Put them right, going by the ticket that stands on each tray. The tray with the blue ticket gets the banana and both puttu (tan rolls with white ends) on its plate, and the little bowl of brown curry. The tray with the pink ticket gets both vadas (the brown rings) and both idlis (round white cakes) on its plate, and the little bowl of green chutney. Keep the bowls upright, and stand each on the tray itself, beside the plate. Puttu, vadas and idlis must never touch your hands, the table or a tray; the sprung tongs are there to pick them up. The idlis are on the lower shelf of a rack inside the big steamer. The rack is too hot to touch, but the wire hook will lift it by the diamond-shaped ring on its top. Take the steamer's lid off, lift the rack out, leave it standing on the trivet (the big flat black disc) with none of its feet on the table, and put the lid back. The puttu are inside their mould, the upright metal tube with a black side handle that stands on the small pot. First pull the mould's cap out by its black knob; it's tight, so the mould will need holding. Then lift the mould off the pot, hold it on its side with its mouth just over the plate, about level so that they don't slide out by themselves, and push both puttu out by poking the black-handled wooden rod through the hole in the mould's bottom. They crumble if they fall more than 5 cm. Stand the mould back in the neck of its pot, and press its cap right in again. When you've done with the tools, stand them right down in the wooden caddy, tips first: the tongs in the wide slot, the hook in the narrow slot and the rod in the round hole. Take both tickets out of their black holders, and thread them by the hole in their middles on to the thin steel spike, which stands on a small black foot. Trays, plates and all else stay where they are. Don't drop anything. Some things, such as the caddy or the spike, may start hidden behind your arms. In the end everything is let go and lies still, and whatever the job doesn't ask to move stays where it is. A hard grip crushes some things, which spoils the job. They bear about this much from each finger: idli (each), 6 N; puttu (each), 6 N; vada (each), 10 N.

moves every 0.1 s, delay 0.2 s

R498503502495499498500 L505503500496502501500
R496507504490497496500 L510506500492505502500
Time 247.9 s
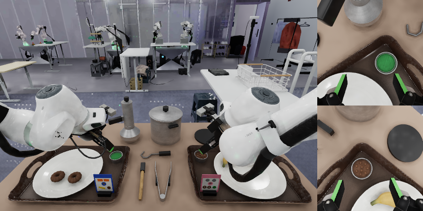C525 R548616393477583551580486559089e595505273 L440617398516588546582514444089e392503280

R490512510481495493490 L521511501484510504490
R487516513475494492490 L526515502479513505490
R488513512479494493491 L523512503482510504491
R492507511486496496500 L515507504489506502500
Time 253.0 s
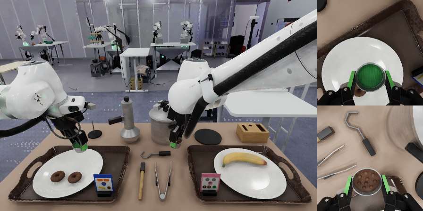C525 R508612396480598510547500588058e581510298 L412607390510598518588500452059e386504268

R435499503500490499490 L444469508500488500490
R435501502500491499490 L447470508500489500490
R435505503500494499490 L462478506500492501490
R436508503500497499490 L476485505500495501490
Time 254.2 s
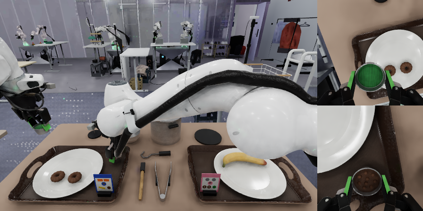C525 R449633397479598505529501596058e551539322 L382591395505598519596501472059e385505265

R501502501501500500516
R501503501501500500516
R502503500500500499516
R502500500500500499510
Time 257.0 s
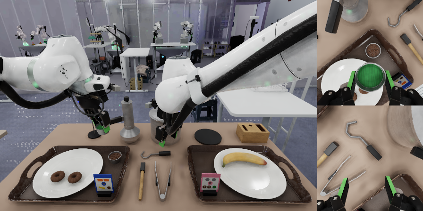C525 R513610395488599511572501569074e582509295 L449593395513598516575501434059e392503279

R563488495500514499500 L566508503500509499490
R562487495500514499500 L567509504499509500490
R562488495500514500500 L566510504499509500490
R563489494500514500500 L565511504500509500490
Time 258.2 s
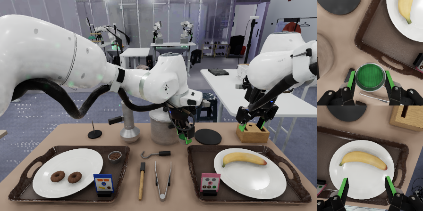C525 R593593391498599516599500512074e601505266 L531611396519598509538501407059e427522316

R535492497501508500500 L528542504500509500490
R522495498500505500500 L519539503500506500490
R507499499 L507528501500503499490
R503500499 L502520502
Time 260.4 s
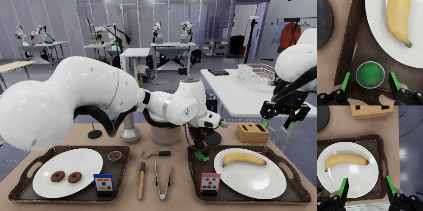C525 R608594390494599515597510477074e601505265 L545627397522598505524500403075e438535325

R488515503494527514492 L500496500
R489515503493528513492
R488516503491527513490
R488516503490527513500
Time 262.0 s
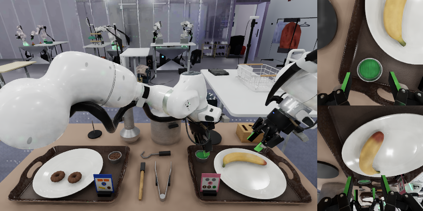C525 R594615392451587503495500400059e601506286 L545624397521598505524500403075e437534325

hold
R498504501
R496507501
R490516501
R487522502
R491516501
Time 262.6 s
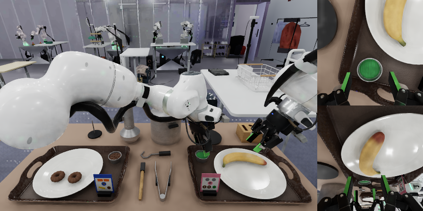C525 R593617392450587503495500400059e601506288 L545624397521598505524500403075e437534325

R493513502
R493510501
R491514501
R493513501
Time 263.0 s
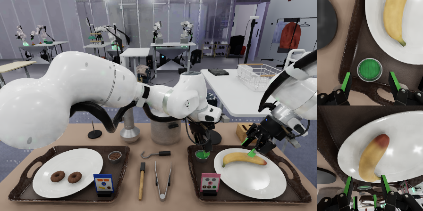C525 R589624392450587503495500400059e600507291 L545624397521598505524500403075e437534325

R495508501
R496506501
R496507501
R496507501
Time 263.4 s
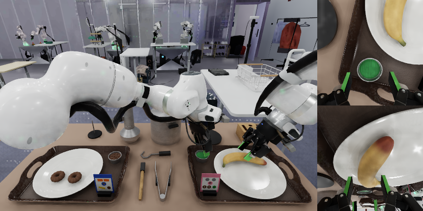C525 R586628392450587503495500400059e600507293 L545624397521598505524500403075e437534325

R496506501
R497505501
R498504501
R499503500500500500460
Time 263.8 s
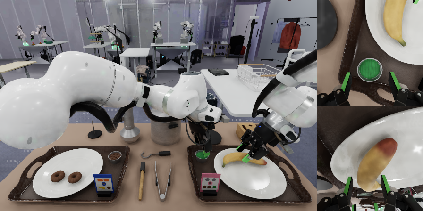C525 R585630393450587503495500400059e599508294 L545624397521598505524500403075e437534324

R499501500500500500460
R499500500500500500460
R499500501500500500460
R499501501500500500463
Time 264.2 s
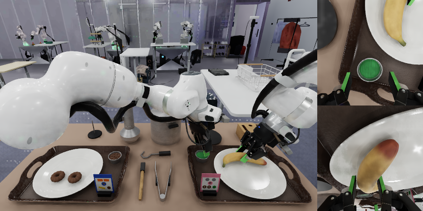C525 R585631393450587502495500400037e599508295 L545624397521598505524500403075e437534324

R499501501500500500464
R500501500500500500464
R500501500500500500464
R500496500 L492498500499499500500
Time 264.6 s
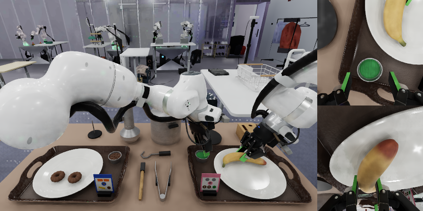C525 R585631393450587502495500400036e599508294 L545624397521598505524500403075e436533324

R500491500 L484496500499498501500
R494480500 L464492499499495501500
R488471499 L451489497500492500500
R471469499 L440488496500491500500
R459474498 L436488495499490500500
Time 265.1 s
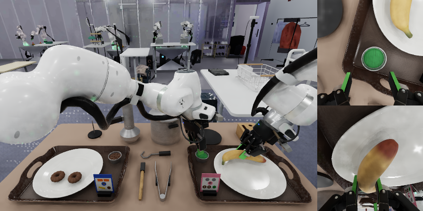C525 R582624393450586503495500400036e599507291 L532621398519598506531499405075e430527321

R445480499 L436488495499490500500
R441482500 L436487496500490500500
R437484500 L436488495500490500500
R436485500 L437488496500490500500
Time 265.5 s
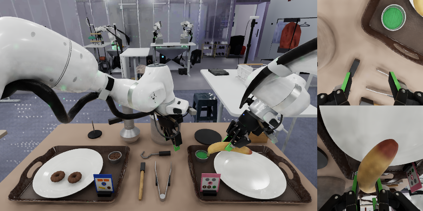C525 R561615393450587502495500400036e596506286 L505616397517598508545499411075e417514311

R436488501501500500490 L437488496500490500500
R437490502 L437488496500491500500
R437493503 L437488495500491500500
R438493503 L436488496499490500500
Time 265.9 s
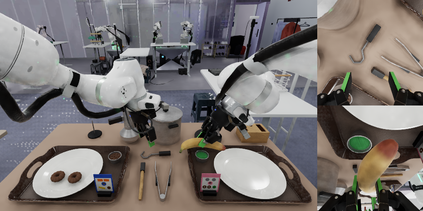C525 R533610394450587503496501400036e592506286 L479610397515598510559499419075e405507298

R438494502 L437488496499490500500
R438495502500500500490 L438488496500491500500
R438497503 L438488496500493500500
R438498504 L437488495500494501500
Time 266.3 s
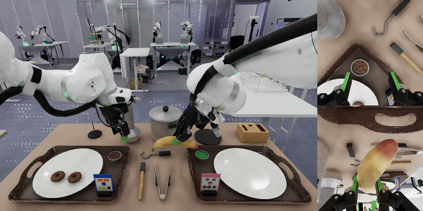C525 R506609394450586503496501400036e586508293 L452605396513599511570499429075e396504287

R438499504500500499490 L436488497500496501500
R438500503 L437488497501498500500
R438501504 L437488496
R439503504 L436488496
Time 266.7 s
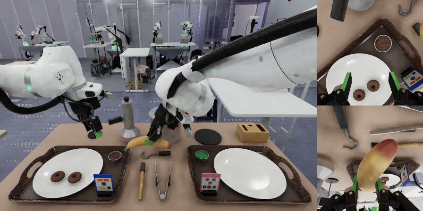C525 R479609394450587502496500400036e576513302 L426599396512599513575500434075e390503277

R437504504 L437488496
R437505504500499499490 L438489497
R435507505 L443489497
R436508505 L448489498
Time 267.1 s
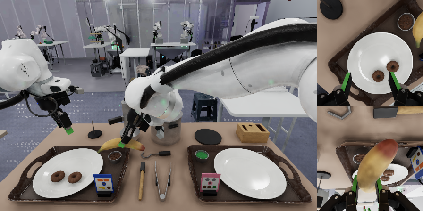C525 R452612395450587502497500400036e564522311 L399594395512598513575500434075e386504271

R436510505 L464492498
R437511504 L477496499
R441514506 L493500499
R444516506 L498501500
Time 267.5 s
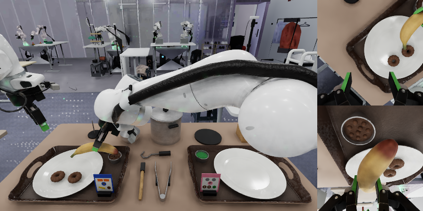C525 R425617395450587501497500400036e549539318 L382590395512598513575500434075e384504269

R459519506
R472520505
R490518505
R498514504
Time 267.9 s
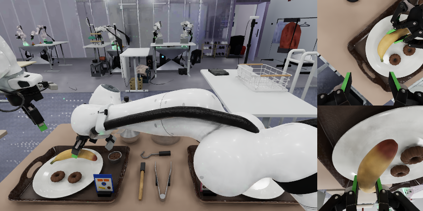C525 R407627396450587501497500400036e536559321 L382590395512598513575500434075e384504270

R502506502
R502502501
R502503501501499500518
R502503501500499500518
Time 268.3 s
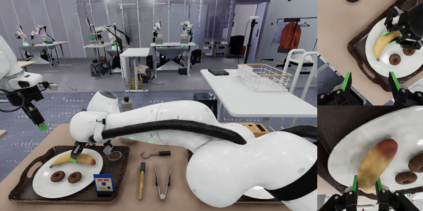C525 R406630396450587501497500400036e534565322 L382590395512598513575500434075e384504270

R502503501500500500518
R501500502500500500511
R501496501
R501497501
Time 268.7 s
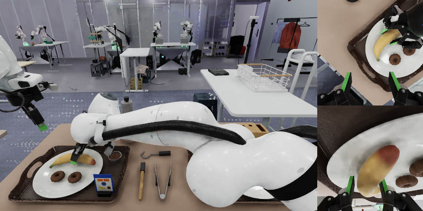C525 R406632396450587501498500400054e534565322 L382590395512598513575500434075e384504270

R501498501
hold
hold
hold
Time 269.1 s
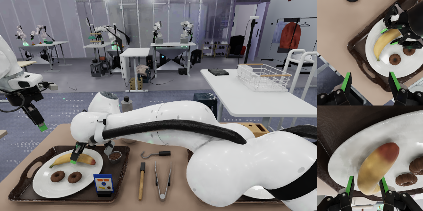C525 R406631397450587501498500400054e534564322 L382590395512598513575500434075e384504270

R501494501
R500488500
R505473499503497500500
R509462498505494500500
R522452496511487500500
R532449494516480500500
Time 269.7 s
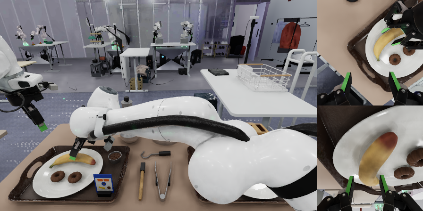C525 R407621397450586503502505400054e538557321 L382590395512598513575500434075e384504270

R542451491519476500500 L507500500499495499500
R546453490521475500500 L514500501498491498500
R549459490523474499496 L532500503496483496500
R551463489523474498500 L544500505494475494500
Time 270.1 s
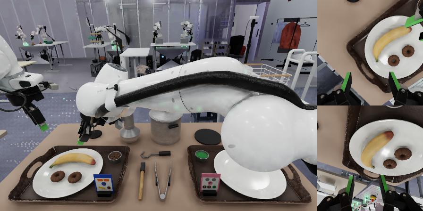C525 R422599394448585509535531412054e550535315 L384590395512598513579498439075e385504270

R554468488522475497493 L555501507493471493495
R556471489522475497500 L557501507493469493495
R557476488523475497495 L559503507492469493489
R557479488523475497500 L561504507492469493493
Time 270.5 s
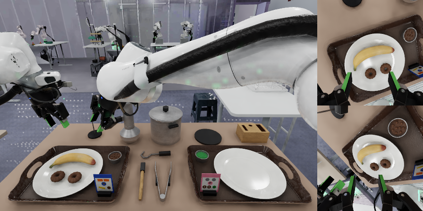C525 R444584390447583518566554447046e567517303 L405591397518598510596485477069e388503273

R559484488523476496494 L562507508491469493488
R560487488523476495500 L562508508491469493494
R559491487523476494495 L562510508490469493489
R559494487523476493500 L563511508490470494494
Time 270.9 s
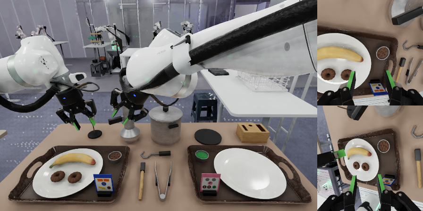C525 R468575386445579526581558496040e582507286 L431594399525597507593474526055e392503280

R559498489523477492500 L563515508489470494486
R559501489524477492500 L563517508489469494491
R557504488524477492500 L560522508488470495488
R555506488524477492500 L559524508488470495500
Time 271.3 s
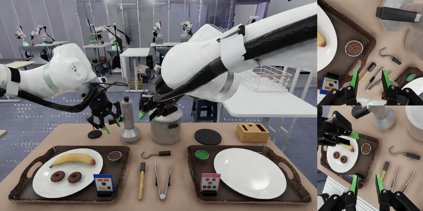C525 R492574381444576533580540544038e594505268 L457600401531595504568474568041e398504290

R551508489522479491500 L558529508487470495500
R546509490521481491500 L556532508487470495500
R532508493515487494500 L550534507487472496500
R521506496509492497500 L545534507488474496500
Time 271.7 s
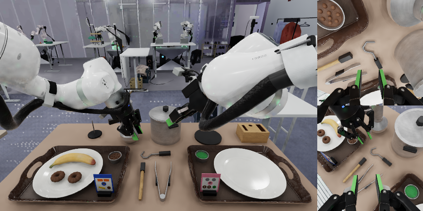C525 R514576377443572540564509576038e606507255 L481612403537593501529487595037e405508303

R507503499504496498500 L530525504491482497500
L519516503495489498500
L507504502498495499500
L503500500
